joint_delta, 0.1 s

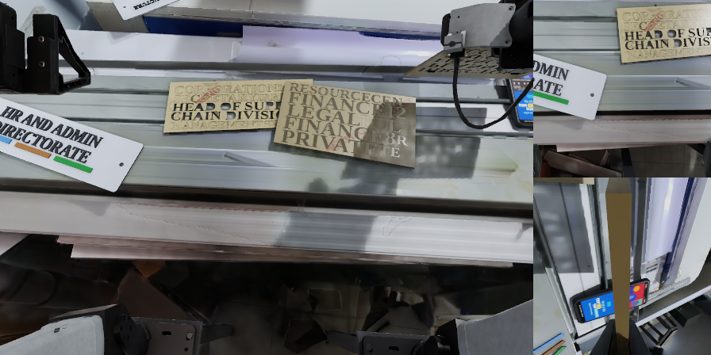R joints -9 103 96 -53 7 -98, 439 -321 194, 47 -20 -86, 88 0 48, 7. L joints 12 76 99 -85 7 10, 272 269 308, 47 -2 -88, 0 -100 2, 98. Camera 48 -1 551, 42 6 -91, 6 -100 -4

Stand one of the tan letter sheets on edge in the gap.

R511603612447520509493
